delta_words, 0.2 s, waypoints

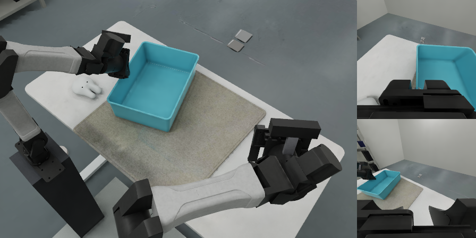R 226 675 401, 6 32 95, 100 1 -7, 73. L -184 850 792, 31 64 71, 94 -8 -34, 5. Camera 932, 0 82 57, 100 0 0

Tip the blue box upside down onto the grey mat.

R right 0 tipaway 0 L right 1 up 10 near 4 tipleft 4 close 5
